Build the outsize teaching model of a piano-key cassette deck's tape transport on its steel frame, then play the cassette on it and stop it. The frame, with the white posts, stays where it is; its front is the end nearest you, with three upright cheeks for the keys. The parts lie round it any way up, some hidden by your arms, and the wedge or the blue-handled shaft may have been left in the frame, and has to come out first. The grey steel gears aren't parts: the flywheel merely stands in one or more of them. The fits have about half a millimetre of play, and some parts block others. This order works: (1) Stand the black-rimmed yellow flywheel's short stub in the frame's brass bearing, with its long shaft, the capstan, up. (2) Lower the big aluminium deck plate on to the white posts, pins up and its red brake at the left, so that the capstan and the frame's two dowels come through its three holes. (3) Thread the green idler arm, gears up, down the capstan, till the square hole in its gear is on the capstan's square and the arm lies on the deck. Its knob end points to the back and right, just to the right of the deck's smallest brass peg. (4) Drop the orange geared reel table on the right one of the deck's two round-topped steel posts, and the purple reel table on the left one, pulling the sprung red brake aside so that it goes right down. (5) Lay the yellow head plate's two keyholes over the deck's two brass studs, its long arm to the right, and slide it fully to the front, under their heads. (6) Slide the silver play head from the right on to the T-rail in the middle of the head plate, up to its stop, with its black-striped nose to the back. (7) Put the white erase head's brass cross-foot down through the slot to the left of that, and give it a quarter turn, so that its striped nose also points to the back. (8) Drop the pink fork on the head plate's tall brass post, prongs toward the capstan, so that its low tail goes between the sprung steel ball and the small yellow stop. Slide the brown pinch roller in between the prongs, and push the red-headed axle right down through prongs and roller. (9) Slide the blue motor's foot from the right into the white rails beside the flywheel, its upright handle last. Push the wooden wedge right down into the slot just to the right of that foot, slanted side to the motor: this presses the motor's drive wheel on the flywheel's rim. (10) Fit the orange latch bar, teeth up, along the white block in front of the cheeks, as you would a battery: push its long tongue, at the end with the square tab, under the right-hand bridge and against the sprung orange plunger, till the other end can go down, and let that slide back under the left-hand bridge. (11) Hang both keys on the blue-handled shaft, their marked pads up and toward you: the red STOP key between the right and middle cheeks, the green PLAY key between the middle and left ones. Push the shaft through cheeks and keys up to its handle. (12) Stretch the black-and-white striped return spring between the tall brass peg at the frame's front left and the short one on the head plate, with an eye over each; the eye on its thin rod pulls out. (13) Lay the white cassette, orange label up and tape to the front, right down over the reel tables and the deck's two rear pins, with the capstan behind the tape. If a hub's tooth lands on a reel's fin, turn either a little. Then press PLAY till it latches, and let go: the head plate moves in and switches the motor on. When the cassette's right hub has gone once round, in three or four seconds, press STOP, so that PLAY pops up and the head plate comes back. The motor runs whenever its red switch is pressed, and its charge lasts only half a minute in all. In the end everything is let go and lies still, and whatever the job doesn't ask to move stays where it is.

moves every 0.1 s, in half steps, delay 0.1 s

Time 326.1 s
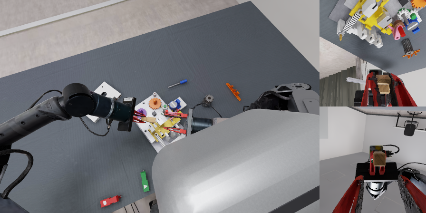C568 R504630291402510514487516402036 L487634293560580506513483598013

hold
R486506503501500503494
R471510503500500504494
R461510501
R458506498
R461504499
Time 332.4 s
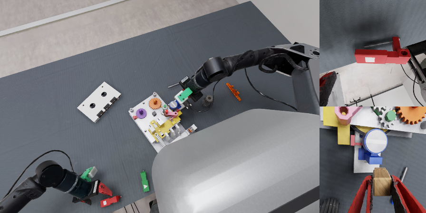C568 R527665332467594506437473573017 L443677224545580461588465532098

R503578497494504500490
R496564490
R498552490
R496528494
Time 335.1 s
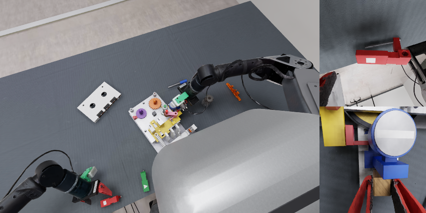C568 R527682332470595498440483578017 L443677224545581461589466531098

R500506496484500487490
R497506497486500488490
R496504500488500488490
R501510498490500492490
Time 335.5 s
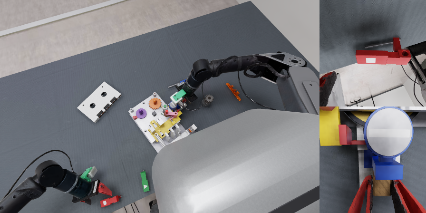C568 R527683332477597489439494579017 L443677224545580461589466531098

R504518495494500493490
R508520492
R508526490
R511532489496500494490
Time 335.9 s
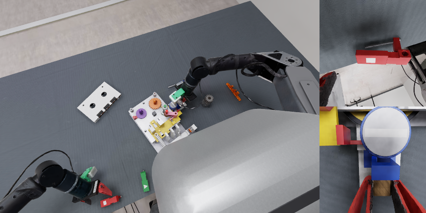C568 R526683332479597486439498579017 L443677224545580461589466531098

R514538488496500494490
R516540487496500494490
R520542484497500492490
R521540485497502492490
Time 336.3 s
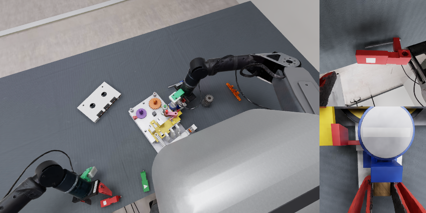C568 R526685332480597486439499579017 L443677224545580461589466531098

R515528489496502494490
R512522492
R508516492497500497490
R508516492
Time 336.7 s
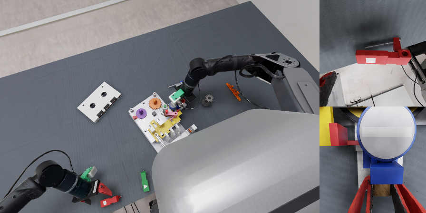C568 R526685333480597485439499579017 L443677224545580461589466531098

R504510495499500497490
R501502498500500500490
R498500499
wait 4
R501500498500500500514
R501500498500500500514
R501500498500500500512
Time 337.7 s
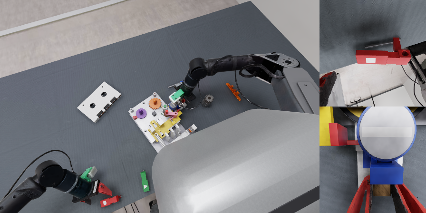C568 R526685332480597485439500579024 L443677224545580461589466531098

hold
hold
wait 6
R503484503
R506468507
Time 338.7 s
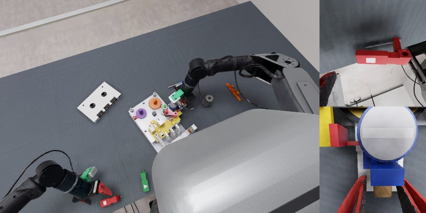C568 R526685332480597485439500579030 L443677224545581461589466531098

R511452509
R517442516502504501500
R546446519502526501500
R573454522503544499500
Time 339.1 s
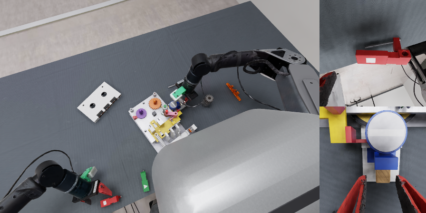C568 R528678332480597485441500581030 L443677224545581461589466531098

R614458528503564499500
R637458531502578501500
R656470532503586499500
R662482533504590500500
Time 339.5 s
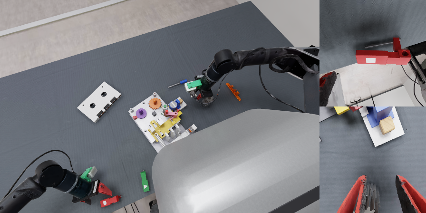C568 R547670335476597495483501599030 L443677224545581461589466531098

R662498528503588499500
R661512524501588498500
R661528519501588498500
R659536514501586498500
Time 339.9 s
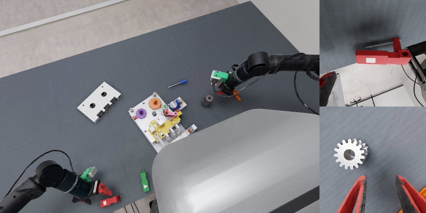C568 R574670341477597512544499590030 L443677224545581461589466531098

R650536510499580497500
R638534508497572497500
R602526506499552497500
R576520504499536497500
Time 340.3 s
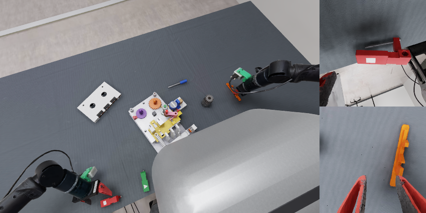C568 R599675344486597521583500556030 L443677224545581461589466531098

R540512502498518499500
R519506501500508500500
R508502501
R504500500
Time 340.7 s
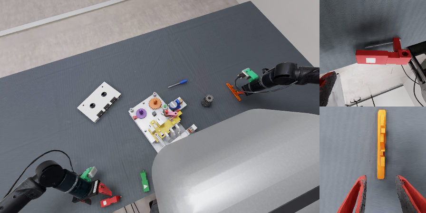C568 R606677344489597523589499546030 L443677224545581461589466531098

R504500500
R504500500
hold
hold
hold
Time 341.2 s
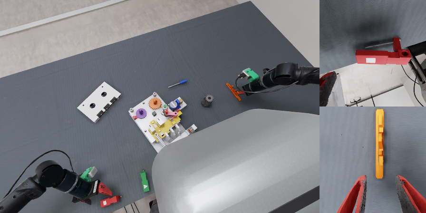C568 R606677344489597523589499545030 L443677224545581461589466531098

hold
R500522506500498500493
R499544513499498502493
R500556511
R491556507
R490544504
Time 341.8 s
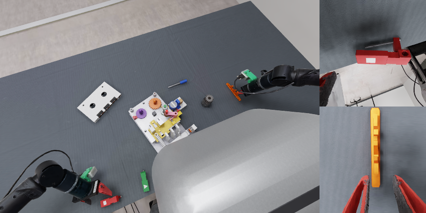C568 R607684347488597523589500545024 L443677224545581461589466531098

R490534502
R493518501
R496508500
R495502502499500502476
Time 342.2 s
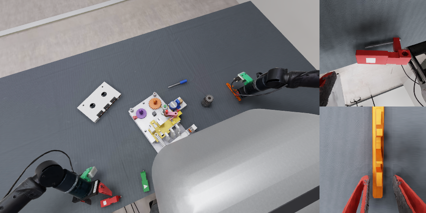C568 R606689347488597522589500546024 L443677224545581461589466531098

R497502503499500502476
R497502503500500500489
R497502501500500500495
R497502501500500500495
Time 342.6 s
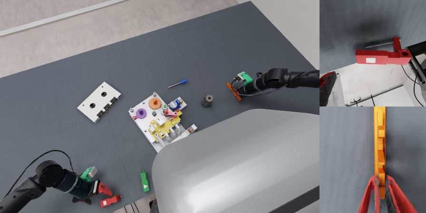C568 R606689348488597523589501545005 L443677224545581461589466531098

R496502500500500500495
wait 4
R495486496500498500495
R492470494500496500495
R469450476501480503495
R447434465505466504495
R432418450507456505495
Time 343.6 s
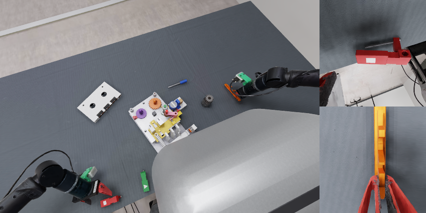C568 R601685344485597520584501554005 L443677224545581461589466531098

R422408443506450507495
R414412440507448509495
R415422445508448508495
R406444435508442508495
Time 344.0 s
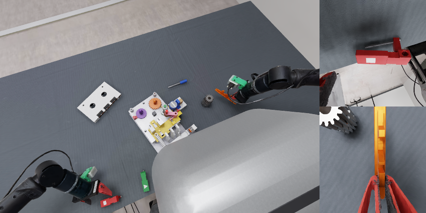C568 R586670332475596516561503579005 L443677224545581461589466531098

R392462427510434508495
R384474415507430509495
R383478412505430509495
R380478413505428509495
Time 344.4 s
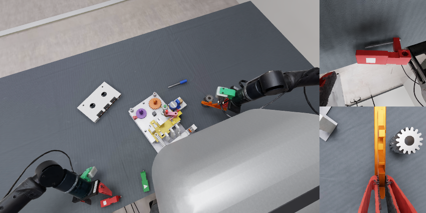C568 R567664317466594507522501598005 L443677224545581461589466531098

R379478411505428509495
R380482409505428509495
R379486406505426509495
R384498408505428509495
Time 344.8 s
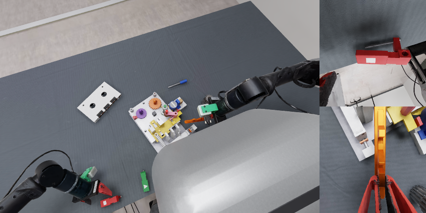C568 R546662301462592493475497597005 L443677224545581461589466531098

R387508412505430509495
R416526432502450505495
R440538447501466503495
R474552470500482500495
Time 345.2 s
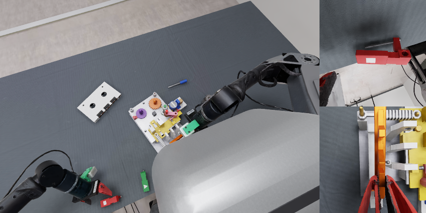C568 R527664287463591481439492579005 L443677224545581461589466531098

R491558485498494499495
R503552493
R506544496
R503524497
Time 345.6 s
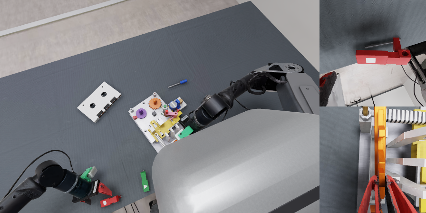C568 R525673285464591479436492576005 L443677224545581461589466531098

R503510497
hold
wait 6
R504504502
R506508502500498500495
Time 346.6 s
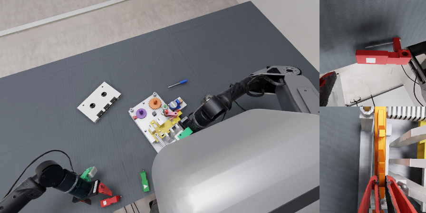C568 R525676285464591479436493576005 L443677224545581461589466531098

R509506504
R512504507
R515502511498504499495
R515502511
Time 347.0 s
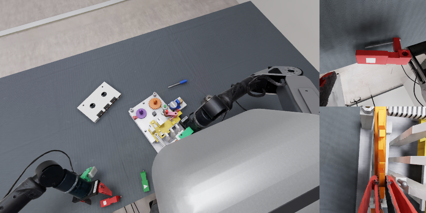C568 R526676285464591479434491575006 L443677224545581461589466531098

R514502512499506497495
R514504512498506495495
R514504514498506495495
R515504517499506493495
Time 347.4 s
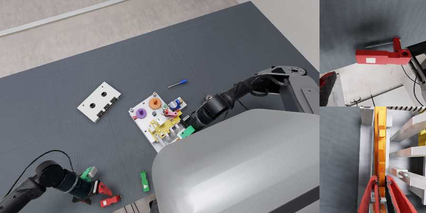C568 R527676286464591478436493576006 L443677224545581461589466531098

R516506518499506491495
R520508519499506491495
R523508523500506489495
R521506522499506491495
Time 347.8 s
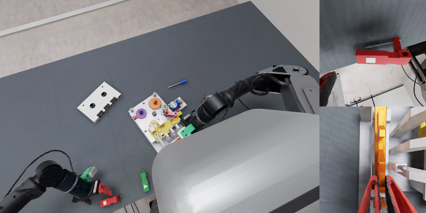C568 R529677288466591478437496578006 L443677224545581461589466531098

R518506518500504494495
R520506519501504492495
R518508518506504485495
R515508515510504480495
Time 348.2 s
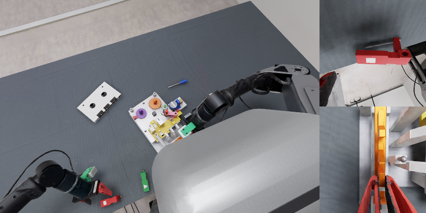C568 R530677289468592478438498579006 L443677224545581461589466531098

R507506509513502479495
R506504507514500482495
R504504506509500489495
R506504507505500493495
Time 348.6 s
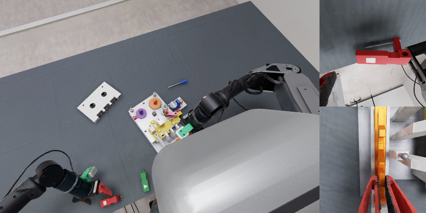C568 R531678290478596484439499579006 L443677224545581461589466531098

R506504507
R506502507
R506502507
R506504507
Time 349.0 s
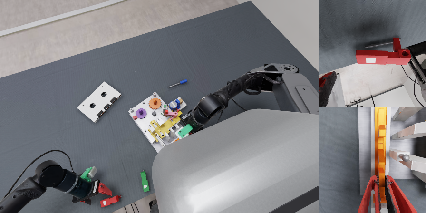C568 R531678290479597485438499579006 L443677224545581461589466531098

R506502507
R506502507
R506502507
R506502507
R506502507505502493495
R508504508508502490495
R506502507505500493495
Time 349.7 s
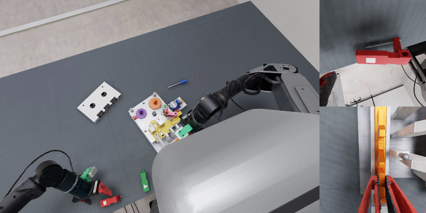C568 R531678290481597486439499579006 L443677224545581461589466531098

R504502506
R506502507
R506502507
R506502507
R506502507
R506502507
R504502506
R502502501
R497502497
R492500492
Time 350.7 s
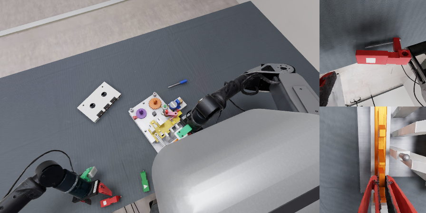C568 R531678290483598488439499579006 L443677224545581461589466531098

R489500489499498502495
R485500485
R481500483496498505495
R485500485496498505495
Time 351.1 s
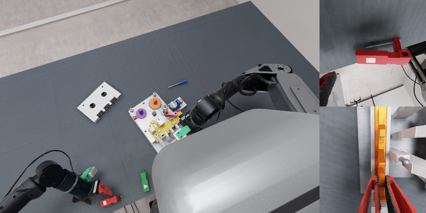C568 R530678290484598488439499579006 L443677224545581461589466531098

R488500488
R489500489
R489500489
R489500489
R488500488
R490500492
R492500492
R495500496
R498500499499500502495
R497500497499500502514
R495500496499500502505
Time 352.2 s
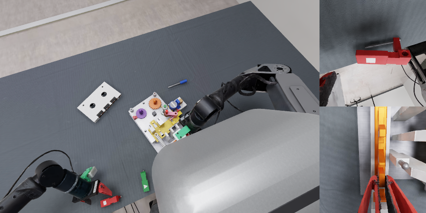C568 R530678289484598488439499579007 L443677224545581461589466531098

R496498494
R495496491
R493496491
R493496491
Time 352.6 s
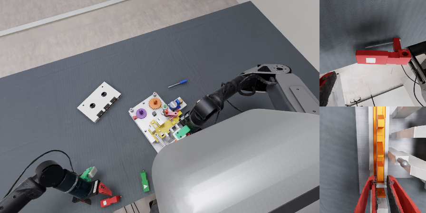C568 R530678290484598489439499580010 L443677224545581461589466531098

R495496491
R496496494
R497498497
R497498497
hold
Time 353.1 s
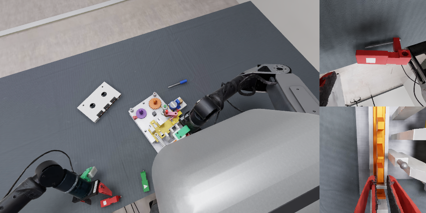C568 R530678290483598488439499579010 L443677224545581461589466531098

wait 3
R504484502 L513518495502502501500
R507468503 L525534487504502500500
R507454509 L531540478
R508448516501502498500 L526538478
R508462532498520495500 L520530484
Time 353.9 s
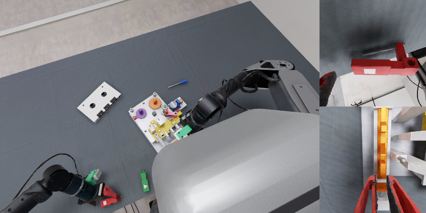C568 R531673289484598487439501579010 L446684222545581463589465530098

R506478548494538493500 L517522490
R507494566488562488531 L510510496
R509502582484578482531 L507504499
R511504589482584482518 L502500501500502500460
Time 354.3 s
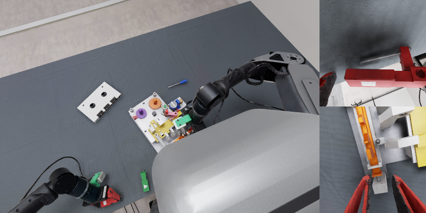C568 R532669296486598483467511594030 L449687220545581462589465530098

R511504589482586482500 L502500501500502500460
R511504589482586482500 L504500502500500500460
R509504586482586482500 L502500501500500500460
R509504586481586483500 L502500501500500500460
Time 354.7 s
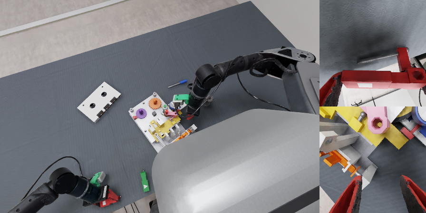C568 R534670311487597477527526593040 L449687220545581462589465530080

R509504586481586483500 L502500501500502500460
R512504585483586484500
R510504584483586484500
R511508583480586485500
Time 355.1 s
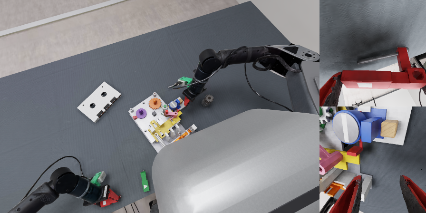C568 R535671326483595472578530555040 L449687220544581462589465529080

R511514583479586487500
R511518583479586487500
R512520581479586487500
R511524578479584487500
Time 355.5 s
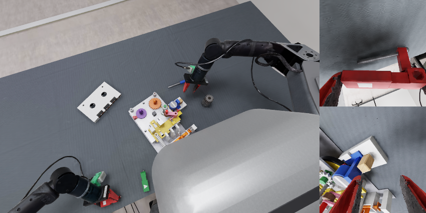C568 R536673342474592472597525495040 L449687220544581462589465529080

R510526574477584488500
R510526574476584490500
R507524572477584493500
R505522567479576493500
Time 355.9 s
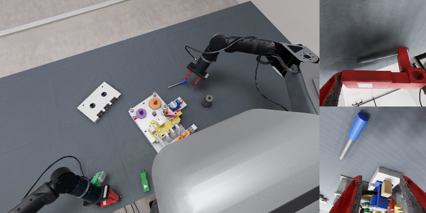C568 R538677358465590476576513436040 L449687220544581462589465529080

R506522559480568496500
R502518542486548498500
R502514527490532498500
R499508513494516498500
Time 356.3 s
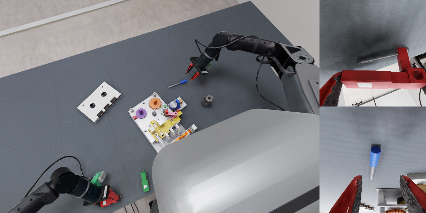C568 R539679368458589482543502410040 L449687220544581462589465529080

R498506504
R498504499
hold
hold
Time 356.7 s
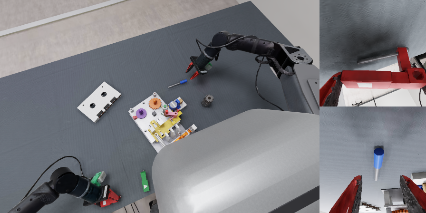C568 R539680369457589482539501408040 L449687220544581462589465529080

R502504501
hold
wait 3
L500480500
L500460500
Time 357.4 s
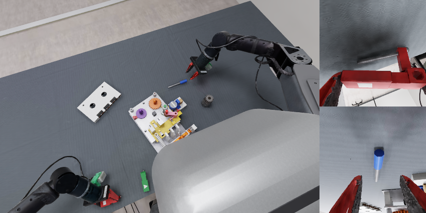C568 R539680369457589482539500408040 L449687220544581462589465529080

L494450510507498503490
L486448514512494507490
L467470532529490519490
L452492552544486529490
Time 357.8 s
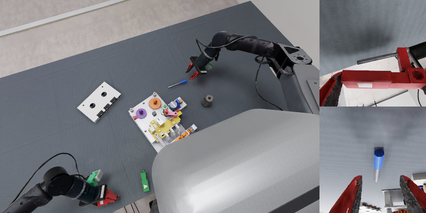C568 R539680369457589482539500408040 L448679223541586468590467527080

L437510567558480537490
L431516577567480541490
L433516567562482539490
L445514555555484534490
